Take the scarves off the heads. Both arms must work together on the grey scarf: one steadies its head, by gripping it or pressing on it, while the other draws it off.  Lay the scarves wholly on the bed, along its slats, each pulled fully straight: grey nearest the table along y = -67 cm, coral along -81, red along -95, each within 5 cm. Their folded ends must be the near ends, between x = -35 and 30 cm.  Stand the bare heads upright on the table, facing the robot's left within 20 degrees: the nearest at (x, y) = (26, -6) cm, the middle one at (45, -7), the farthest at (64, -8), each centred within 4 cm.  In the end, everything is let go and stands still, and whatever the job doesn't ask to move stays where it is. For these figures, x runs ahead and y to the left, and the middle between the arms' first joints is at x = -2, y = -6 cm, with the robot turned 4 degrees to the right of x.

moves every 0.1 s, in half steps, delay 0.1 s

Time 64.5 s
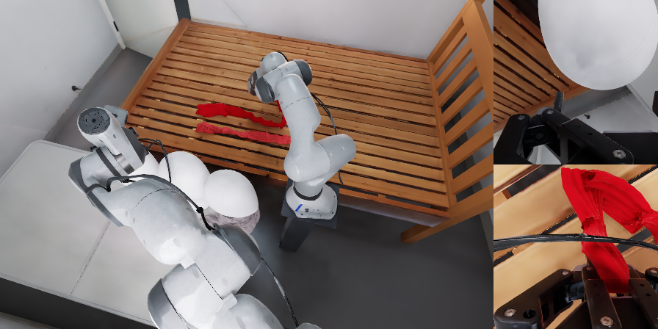C559 R540800547515598514565501424016e534670443 L385692386470587540420500440087e481630268

R511466466501564506490
R511466468499566508490e494460487
R509464468501566508490e498458486
R513464468501564508490
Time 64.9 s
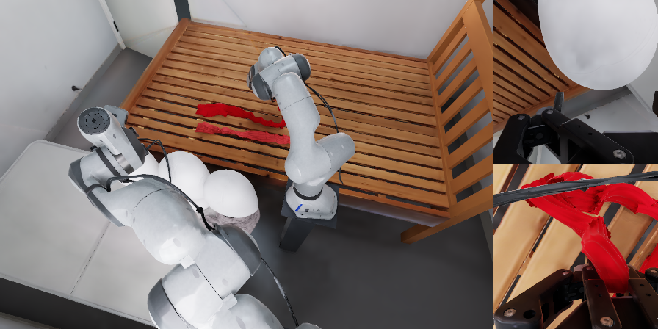C559 R542793541514599507520504402016e530662439 L385692386470587540420500440087e481630268

R509464466501564508490
R507464467499564508490
R507464467501564508490
R509464468501564508490
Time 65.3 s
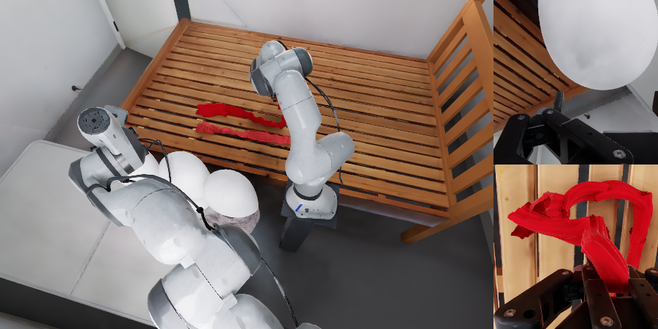C559 R544785534508600502466504406015e530653436 L385692386470587540420500440087e481630268

R509464466501564506490
R507464469499564506490
R515472467501564506490
R527482468501566506490
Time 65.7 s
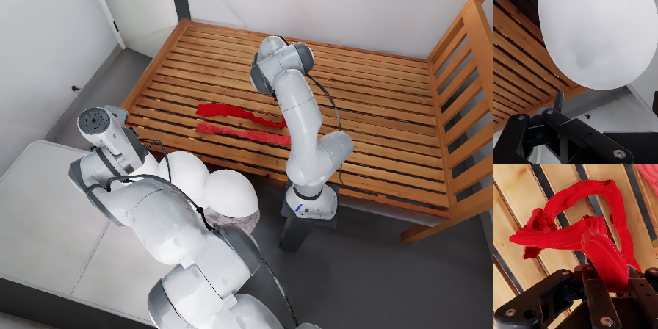C559 R546778527503600499425502434015e529646432 L385692386470587540420500440087e481630268

R544496469501566504490
R550504472500564502490
R563520474498564500490
R573530475498564498490e519510515
